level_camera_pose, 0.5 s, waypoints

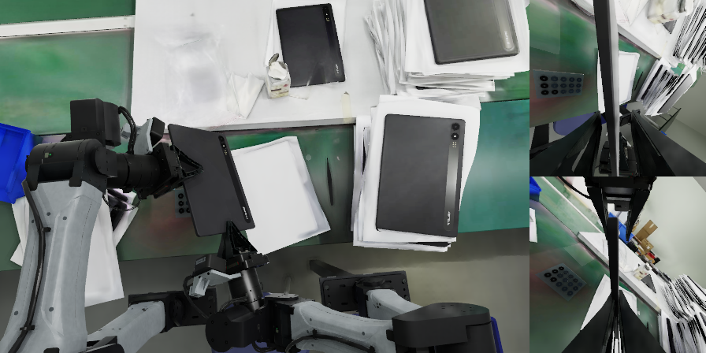R -70 614 20, -30 14 94, 70 -64 32, 5. L -146 580 126, 58 80 15, 74 -60 32, 41. Camera 766, 0 98 20, 100 0 0
R483653255470514594570436532005 L463645282558580515574440532041

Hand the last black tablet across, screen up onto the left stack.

R482649255471511595576443530000 L464646281559579517573439532000
